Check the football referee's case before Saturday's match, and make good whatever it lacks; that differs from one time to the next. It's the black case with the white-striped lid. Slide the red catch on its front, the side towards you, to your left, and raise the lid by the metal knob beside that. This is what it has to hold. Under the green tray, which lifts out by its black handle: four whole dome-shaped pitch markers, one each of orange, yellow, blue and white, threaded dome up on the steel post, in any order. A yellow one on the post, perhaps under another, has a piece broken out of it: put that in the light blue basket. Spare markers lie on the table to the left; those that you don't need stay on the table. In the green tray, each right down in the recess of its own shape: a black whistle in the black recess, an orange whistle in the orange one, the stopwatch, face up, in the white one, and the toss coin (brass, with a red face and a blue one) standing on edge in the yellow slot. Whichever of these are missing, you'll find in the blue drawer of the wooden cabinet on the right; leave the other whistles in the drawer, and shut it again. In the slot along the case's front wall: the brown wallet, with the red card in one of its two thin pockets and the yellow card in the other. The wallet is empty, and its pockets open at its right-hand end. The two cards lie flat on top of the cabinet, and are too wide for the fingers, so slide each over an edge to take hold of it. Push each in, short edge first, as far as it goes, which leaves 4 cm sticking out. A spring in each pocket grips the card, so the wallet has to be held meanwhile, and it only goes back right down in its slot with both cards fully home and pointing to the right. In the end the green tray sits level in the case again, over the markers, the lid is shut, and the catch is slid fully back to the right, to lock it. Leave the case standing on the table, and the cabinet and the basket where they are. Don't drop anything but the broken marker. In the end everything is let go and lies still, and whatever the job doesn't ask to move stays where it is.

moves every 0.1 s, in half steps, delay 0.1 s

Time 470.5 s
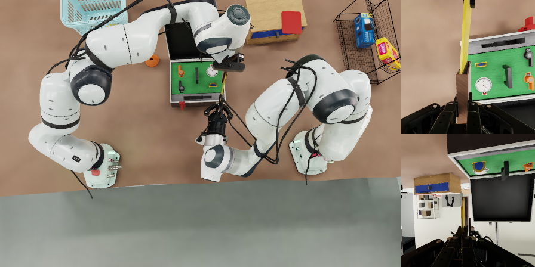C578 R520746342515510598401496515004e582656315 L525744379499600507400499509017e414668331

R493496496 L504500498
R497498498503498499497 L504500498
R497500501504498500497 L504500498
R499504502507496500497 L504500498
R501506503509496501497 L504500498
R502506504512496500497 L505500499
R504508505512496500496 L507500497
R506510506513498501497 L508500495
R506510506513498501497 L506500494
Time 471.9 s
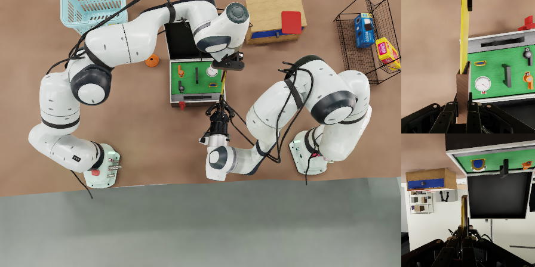C578 R521747344509504600400497509004e582657315 L525744380500600507400499508017e414668331

R511512516510500504496 L509502489
R512512519510500504496 L509502489
R513510522507500504496 L510502487
R511510523507500504496 L510502487
R512510526505500503496 L510502487
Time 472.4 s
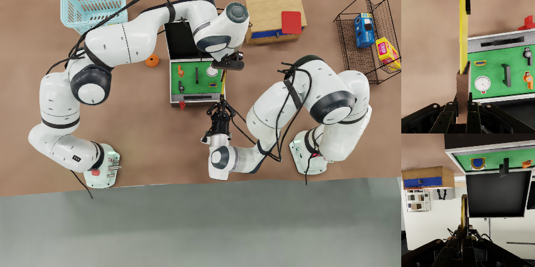C578 R521748345506501600400496506004e581657315 L525744381500600507400499508017e414668331

R513508529 L510502487
R511508532 L510502487
R510508530 L510502487
R510508530 L510502487
R508508529 L509502489
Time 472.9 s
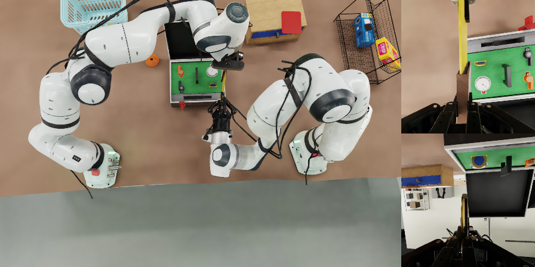C578 R522748348505499600400497505004e582657317 L525744380500600507400499508017e414668331

R508508529 L508502491
R507508523 L508502491
R505510519 L506502490
R505510515 L505502491
R504510512 L505502491
